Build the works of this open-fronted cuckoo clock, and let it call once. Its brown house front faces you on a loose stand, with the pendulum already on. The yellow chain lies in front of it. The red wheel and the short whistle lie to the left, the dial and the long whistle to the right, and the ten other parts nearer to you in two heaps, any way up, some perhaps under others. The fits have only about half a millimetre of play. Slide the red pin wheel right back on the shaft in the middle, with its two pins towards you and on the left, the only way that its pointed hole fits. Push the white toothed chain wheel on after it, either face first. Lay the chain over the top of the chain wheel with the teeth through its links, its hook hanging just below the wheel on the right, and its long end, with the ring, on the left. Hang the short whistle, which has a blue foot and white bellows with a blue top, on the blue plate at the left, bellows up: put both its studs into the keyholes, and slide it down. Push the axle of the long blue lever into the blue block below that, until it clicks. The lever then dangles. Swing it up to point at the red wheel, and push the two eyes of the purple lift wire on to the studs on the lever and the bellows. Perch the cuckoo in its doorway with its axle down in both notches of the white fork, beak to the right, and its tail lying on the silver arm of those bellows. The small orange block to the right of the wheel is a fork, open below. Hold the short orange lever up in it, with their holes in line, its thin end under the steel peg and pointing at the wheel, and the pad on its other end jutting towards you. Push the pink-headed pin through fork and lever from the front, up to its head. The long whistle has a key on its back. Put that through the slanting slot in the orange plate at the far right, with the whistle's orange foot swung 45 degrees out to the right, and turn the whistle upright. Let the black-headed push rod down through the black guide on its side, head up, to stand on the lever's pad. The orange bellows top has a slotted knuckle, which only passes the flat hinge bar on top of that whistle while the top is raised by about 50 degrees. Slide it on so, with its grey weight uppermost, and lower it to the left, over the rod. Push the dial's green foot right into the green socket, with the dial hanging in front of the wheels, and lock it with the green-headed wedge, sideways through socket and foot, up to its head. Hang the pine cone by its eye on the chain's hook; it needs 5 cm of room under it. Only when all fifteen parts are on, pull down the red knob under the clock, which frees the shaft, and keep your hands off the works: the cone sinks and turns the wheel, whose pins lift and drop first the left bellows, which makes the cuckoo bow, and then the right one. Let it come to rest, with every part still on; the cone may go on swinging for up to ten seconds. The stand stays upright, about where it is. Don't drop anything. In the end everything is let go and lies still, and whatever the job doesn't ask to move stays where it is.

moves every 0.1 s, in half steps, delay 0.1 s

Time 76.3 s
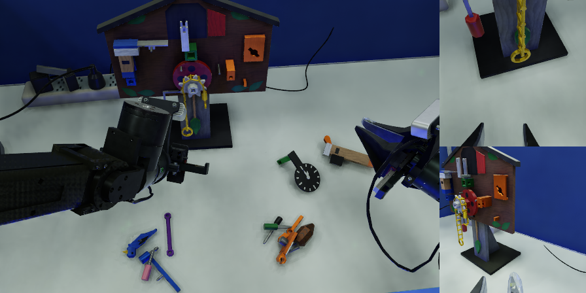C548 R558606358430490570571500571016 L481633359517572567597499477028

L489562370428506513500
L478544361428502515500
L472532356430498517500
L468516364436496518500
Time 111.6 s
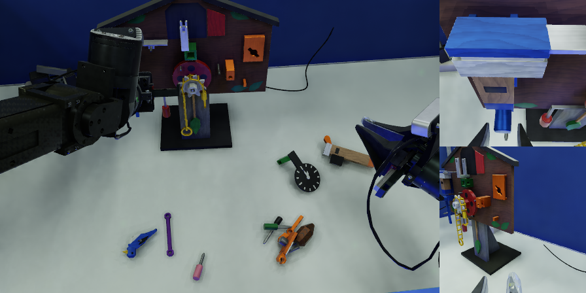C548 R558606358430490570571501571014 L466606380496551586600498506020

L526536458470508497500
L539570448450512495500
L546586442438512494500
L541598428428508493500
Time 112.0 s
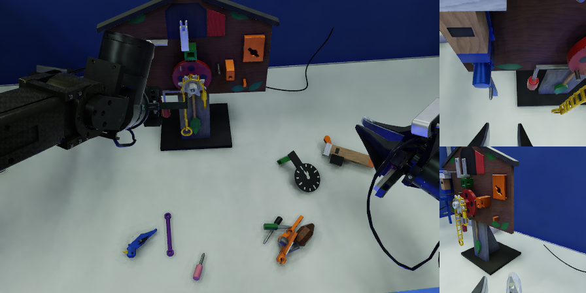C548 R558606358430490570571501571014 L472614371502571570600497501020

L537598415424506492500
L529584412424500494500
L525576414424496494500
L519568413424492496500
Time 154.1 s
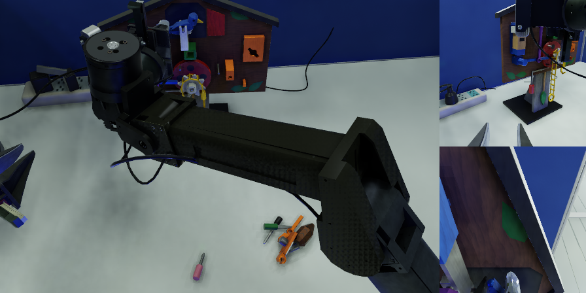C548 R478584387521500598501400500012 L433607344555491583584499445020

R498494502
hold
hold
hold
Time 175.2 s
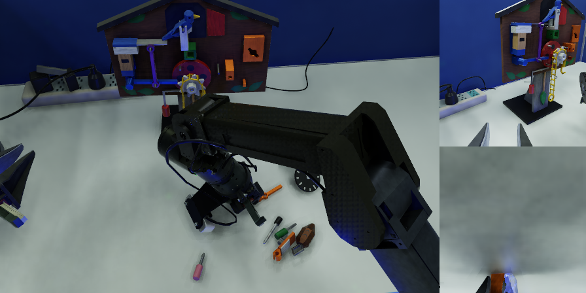C548 R516652356544587521458499591009 L433607344555491583584499445020

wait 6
R500498500
R500494500
R500480502
R500468502
R498448496
R499434490502502502493
R495424465507510507493
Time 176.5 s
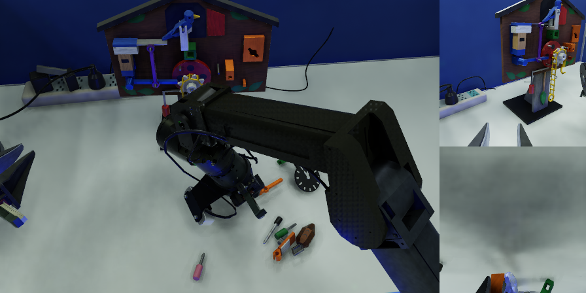C548 R516644356543588522458498591009 L433607344555491583584499445020

R490422445511516511493
R485434408514524520493
R489448386517532526493
R492468397523540532493
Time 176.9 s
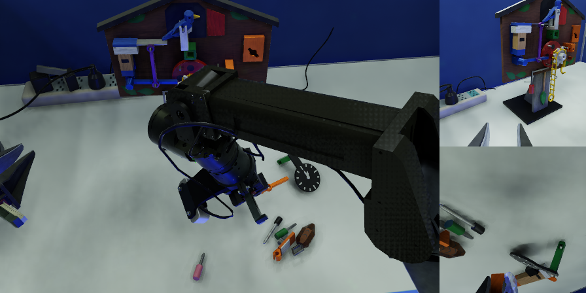C548 R515630341538589524470487595009 L433607344555491583584499445020

R492482417524544537493
R484502456526548543493
R477510488525550547493
R468516515525552551493
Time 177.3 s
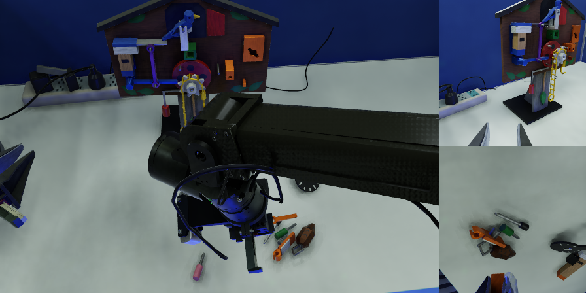C548 R514629330524592531502468595009 L433607344555491583584499445020

R461516524525550553493
R461512532523550553493
R460508534521550554493
R462502534520550556493
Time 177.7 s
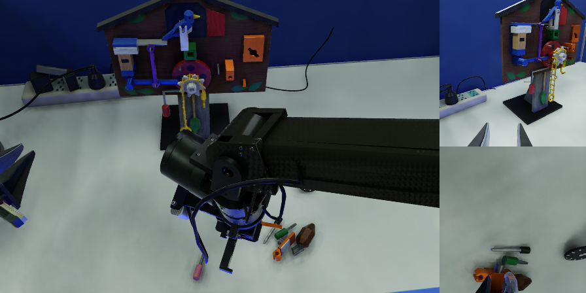C548 R510631335507592539541461583009 L433607344555491583584499445020

R462498534518548558493
R465494533516548560493
R466490535516546560493
R469484533514546562493
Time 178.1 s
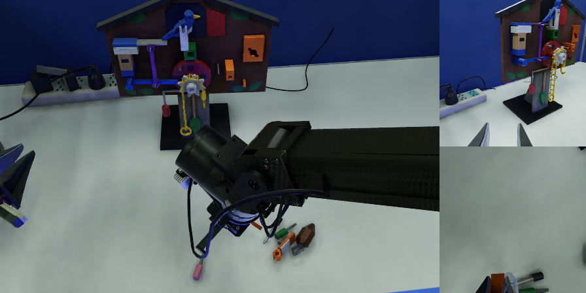C548 R507632340490586549574473562009 L433607344555491583584499445020

R469478533514544564493
R471472533511542565493 L505506511492502495500
R473468531509542567493 L510512523487502491500
R479464530509540569493 L523528549470502483500
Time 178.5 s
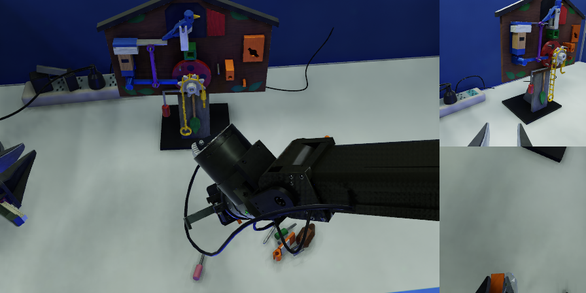C548 R505630345475576560593500538009 L434607345556492583583496444020

R481460528509538569492 L536542566458502476500
R483454526507536571492 L555562572442502474500
R485450525507534571493 L569574571434502475500
R492446521505530573492 L585582557427502483500
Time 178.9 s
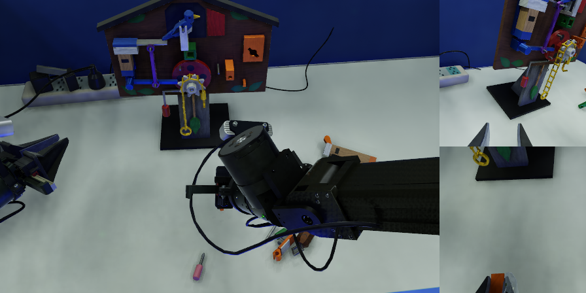C548 R505625348463561570592537516009 L444615359558510581579467448020

R496444518504528575493 L592586542427502489500
R501438514504526575492 L601586516426502497500
R503436512504524577493 L605586499425502504500
R509432509504520577493 L603580472426504513500
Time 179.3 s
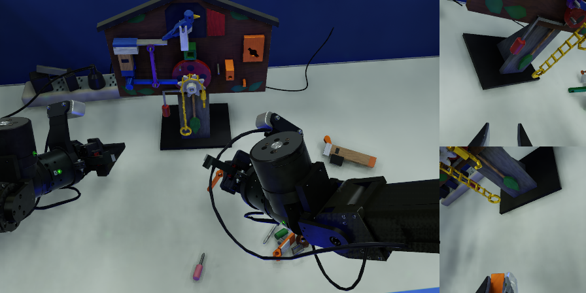C548 R508618350455543578570572501009 L464629365561543567576445466020

R514430505502518577493 L599576452430504521500
R513430509502514577493 L590566429433506529500
R513434515502512577493 L583556414436506536500
R504448545503506573493 L567542398439508542500
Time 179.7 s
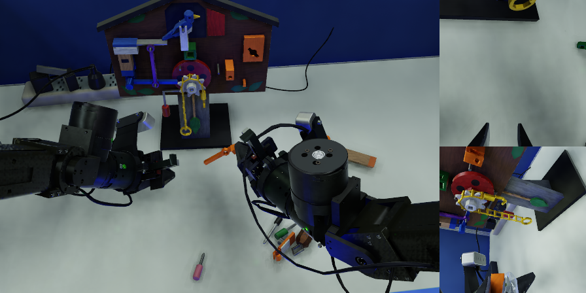C548 R512610351451521584532595495009 L484640355553575540584448484020

R497458572505502569493 L554532387443510546500
R496482598506498559493 L533516377450512553500
R497492610508494555493 L521504371456516558500
R502500601510492543492 L504490382464516557500
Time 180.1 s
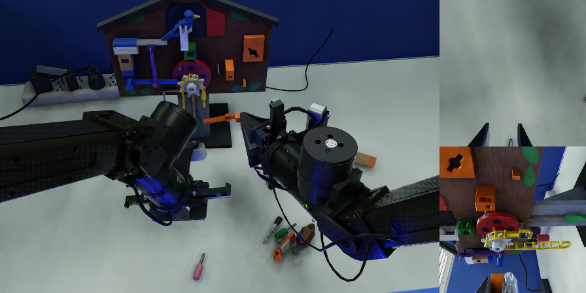C548 R513611370449503586497600494009 L496642335528595510595473487020

R505500585511492533493 L491480395470516553500
R500490560510494523493 L482480424480512540500
R498488544507494515493 L479484446487508531500
R493486527505496509493 L483492472492502517500
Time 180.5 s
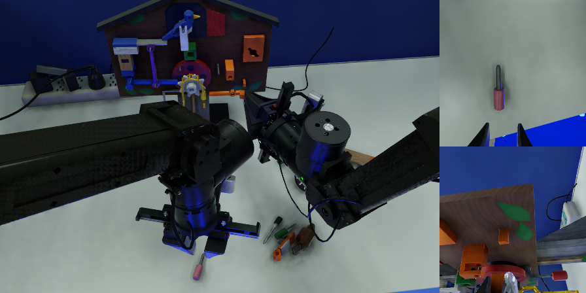C548 R515613384448494585483598497009 L496639320504600495598495480020

R492488517506496505493 L489498487495500510500
R493492509 L492500495
R495494506 L492500495
R496494502 L492498495
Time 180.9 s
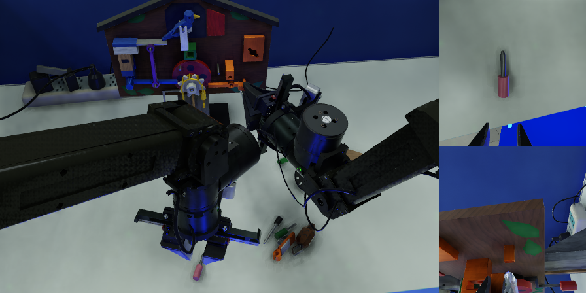C548 R514612387448492585482598498009 L496638319502600494598497479020

R496494502 L492498495
R494494499 L494500497
R494494499
R496494500
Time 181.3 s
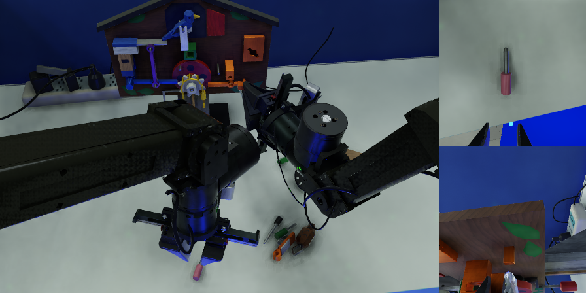C548 R514612387447492585482598498009 L495638319501600493598498479020

R498494500
R498494500
hold
hold
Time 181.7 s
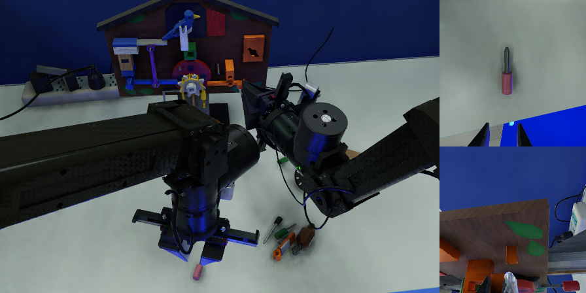C548 R514612387447491584481598499009 L495638319500600493598498480020

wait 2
L504506500508502499500
L508512503516504500500
L516520506535508495500
L523524508549510493500
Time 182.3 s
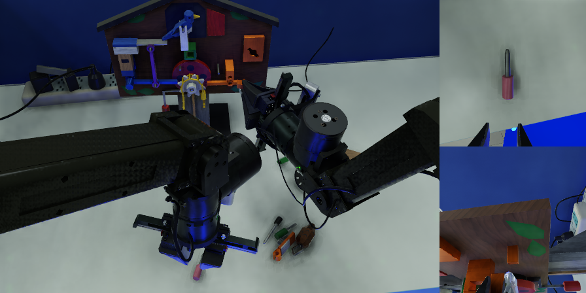C548 R514612387447491584481598499009 L495642318499600502597501477020

L525520509563510488500
L525514509572508483500
L518500504575504477500
L510488499573500473500
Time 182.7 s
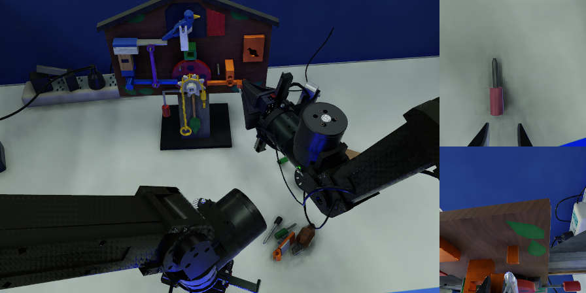C548 R514612387447491584481598499009 L496647315507591541595506470020

L499476494568496469500
L491470489560492468500
L491470493545492472500
L494474497530492477500
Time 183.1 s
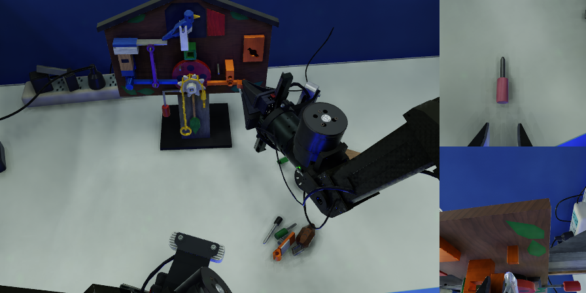C548 R514612387447491584481598499009 L493646310518569570596502473020

L500480502518494486500
L504486504509498493500
L504490504505500494500
L502492504
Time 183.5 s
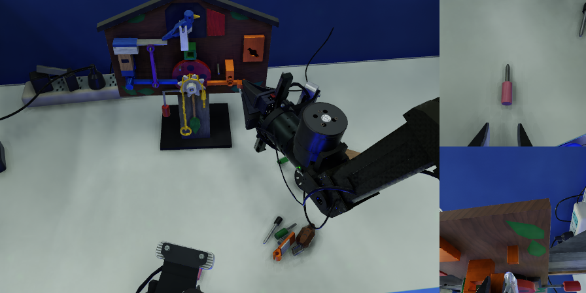C548 R514612387447491584481598499009 L493644310520564574597498475020

L504494502
L504494502
L502494502
L502496500
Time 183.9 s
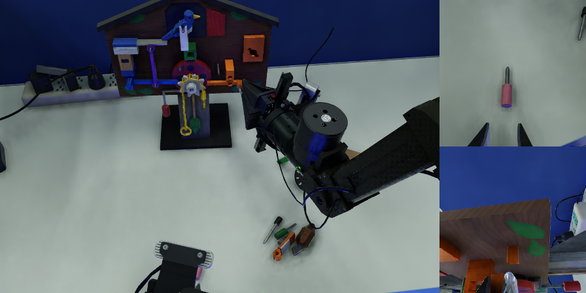C548 R514612387447491584481598499009 L493643311521563575597497475020

hold
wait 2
L501506506
L503512512
L506522521
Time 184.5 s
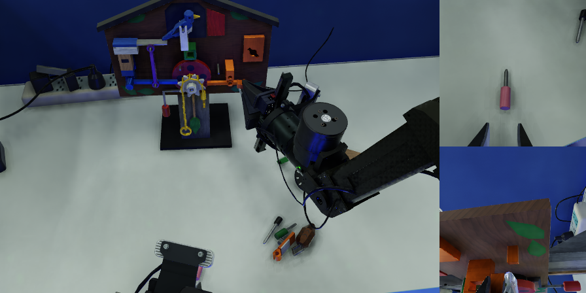C548 R514612387447491584481598499009 L493644312521562575597497476020

L508526523
L510522521
L510516519
L510512517
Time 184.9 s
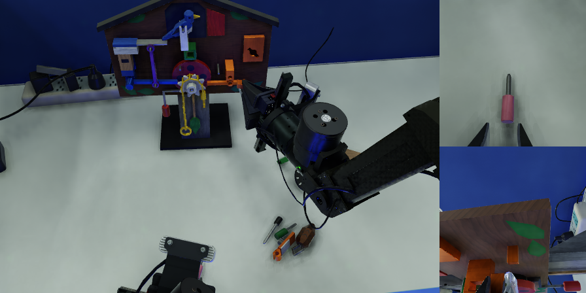C548 R514612387447491584481598499009 L494648316520563575597498476020

L509510515
L509510513
L507506507500502500500
L507506507
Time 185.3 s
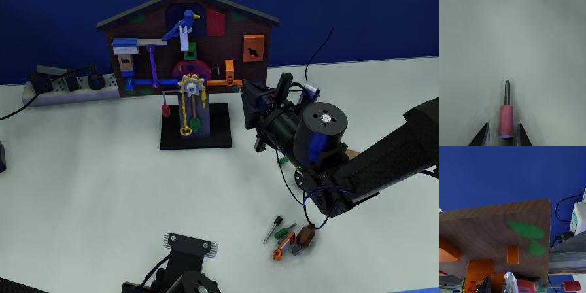C548 R514612387447491584481598499009 L494650318520563575597498476020

L507508511
L505506509
L505504507
L506502503
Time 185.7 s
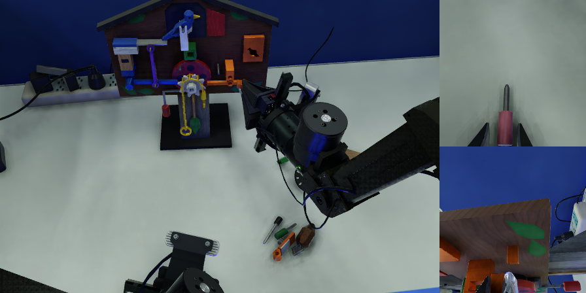C548 R514612387447491584481598499009 L495651319520562576597498475020

L504502500
L504500500
L504500500
hold
hold
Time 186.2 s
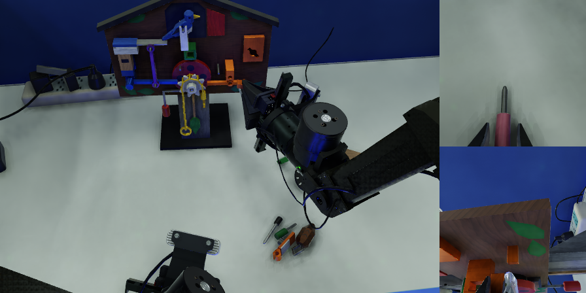C548 R514612387447491584481598499009 L495651319521562575597498475020

hold
hold
L500502500500500500480
L500500500500500500480
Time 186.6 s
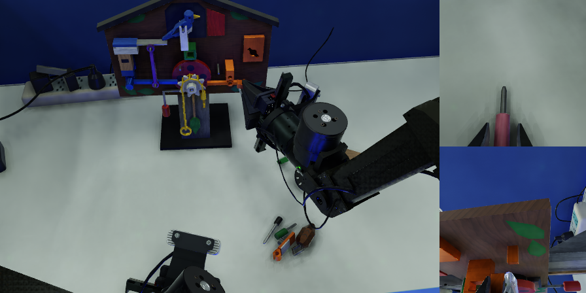C548 R514612387447491584481598499009 L495651320521563575597498475010

L500500500500500500491
L500500500500500500491
L500500500500500500491
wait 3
L500496500
L500494500
L500482500
L500470500
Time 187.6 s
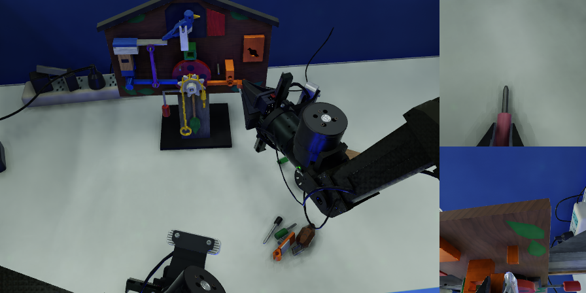C548 R514612387447491584481598499009 L495650320521563575597498475010

L502452502500498498491
L504442502
L511434515499492486491
L515434530498488476491
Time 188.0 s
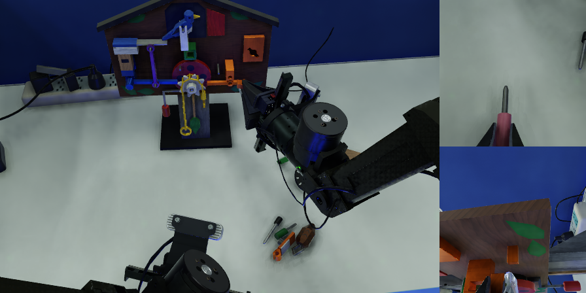C548 R514612387447491584481598499009 L497639321522561576597494476010

L529438553498482460491
L539440568499478446491
L540440582500476438491
L541434589501476434491
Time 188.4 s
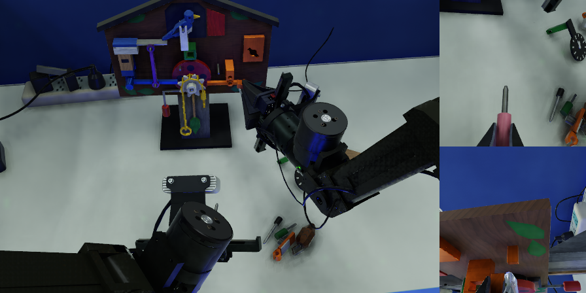C548 R514612387447491584481598499009 L502628334529554579593466489010

L537426594503478430491
L530422598505480428491
L520420599507482430491
L514416598509484435491
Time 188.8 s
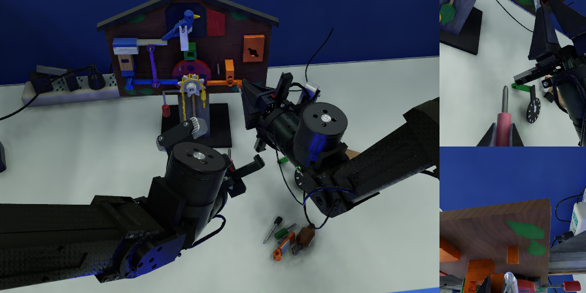C548 R514612387447491584481598499009 L507615354536538585571430501010

L507428585507490446491
L502442575506494456491
L502464557505498474491
L504480543503500486491
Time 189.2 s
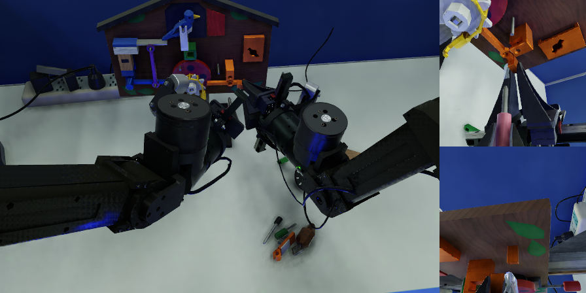C548 R514612387447491584481598499009 L506605369538524589550414502010

L505488529503502492491
L502490520
L503490512
L503488508
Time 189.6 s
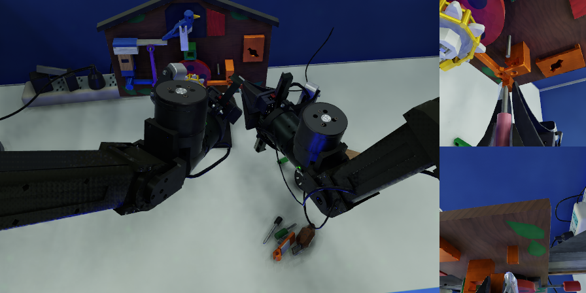C548 R514612387447491584481598499009 L506604373539523589549413502010

L504490504
L504492502
L504494500
L504494500
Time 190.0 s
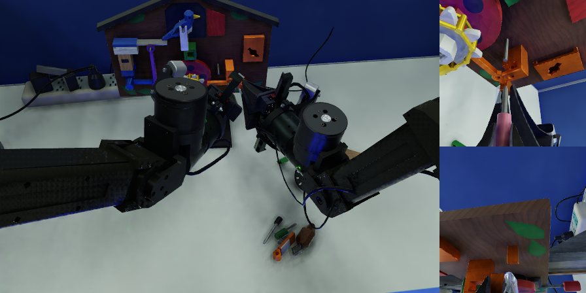C548 R514612387447491584481598499009 L506604374539523589548412501010

L502494500
L502494500
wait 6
R498498500
R498496500
R498496500
R498496500
R500496500
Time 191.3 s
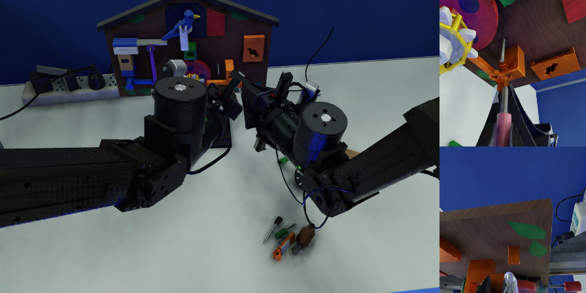C548 R514611387447491584481598499009 L506604374539522589548412501010

R500496500
R500494500
R500494500
R500492500
R500492500
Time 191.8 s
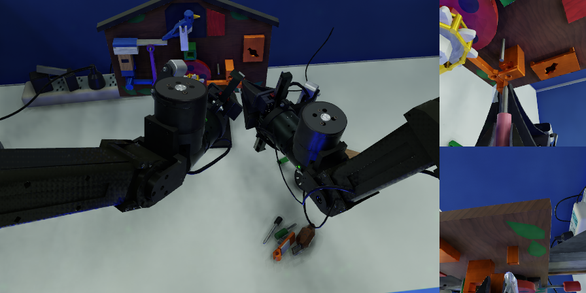C548 R513611387447491584481598498009 L506604374539522589548412501010

R500494500
R500496500
R500496500
R500494500
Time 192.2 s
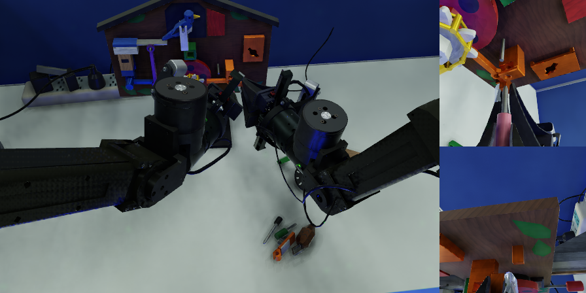C548 R513610387447491584481598498009 L506604374539522589548412501010

R500494500
R500492500
R500490500
R500488500
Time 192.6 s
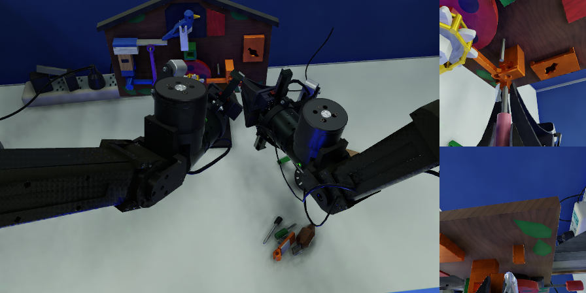C548 R513610387447492584481598497009 L506604374539522589548412501010

R500488500
R500488500
R502488500
R502488500
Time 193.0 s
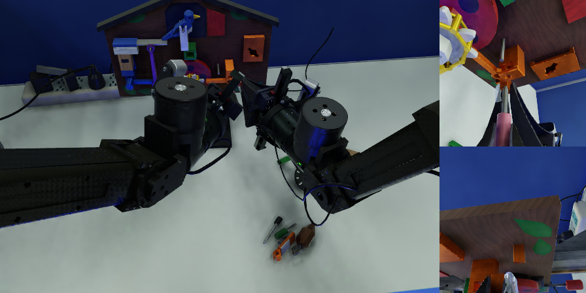C548 R513610387447493584482598497009 L506604374539522589548412501010

R500488500
R500488500
R502490502
R502490500
R500490500
R500490500
R500492500
R500492500
R500492500
R500492500
R500494500
R500496500
R500514500
R500514500
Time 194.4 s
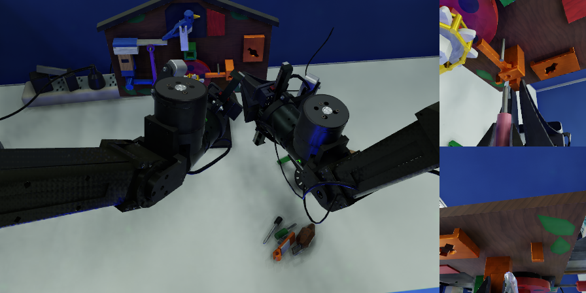C548 R513607387447489584480598500009 L506604374539522589548412501010

R500514500
R500514500
R500512500
R500510500
R500510500
R500510500
R500508500
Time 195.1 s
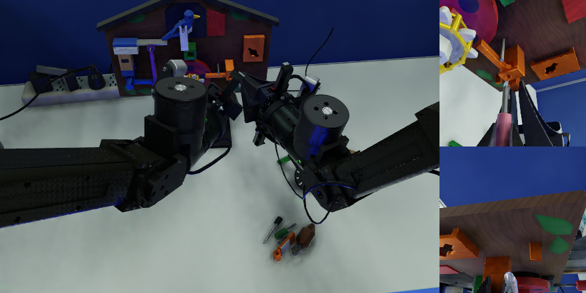C548 R513608387447490584480598499009 L506604374539522589548412501010

R500508500
R498504500
hold
hold
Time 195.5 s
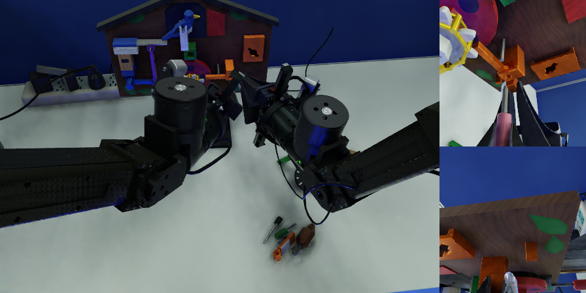C548 R513608387447491584481598499009 L506604374539522589548412501010

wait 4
R502496502
R502496502
R500494500
R500490500
R500488500
